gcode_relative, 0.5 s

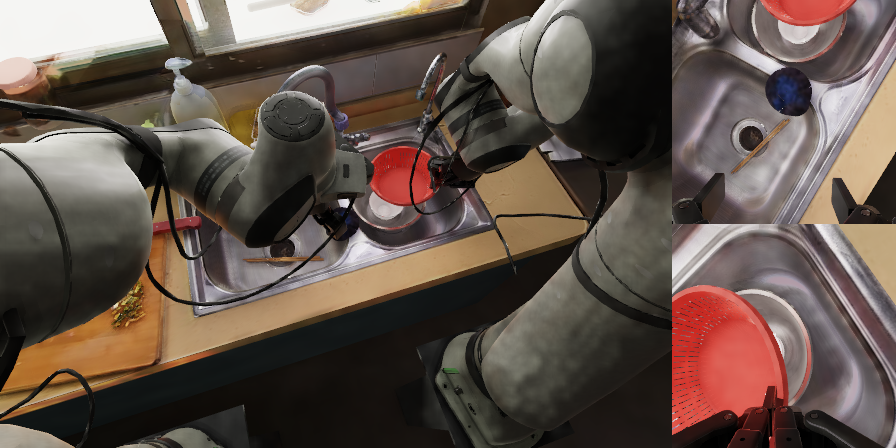R 425 -389 214, 28 23 -93, -49 -80 -35, 3. L 349 -61 353, 18 -9 -98, -87 -47 -12, 88. Camera 2 3 978, 45 -14 -88, -29 -96 0

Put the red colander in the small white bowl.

T1 G91 G1 X13.5 Y19.7 Z-66.9 A0.7 B-0.7 C-3.7 S0.1
T2 G91 G1 X-12.7 Y64.8 Z21.6 A-1.3 B3.2 C14.0 S88.2
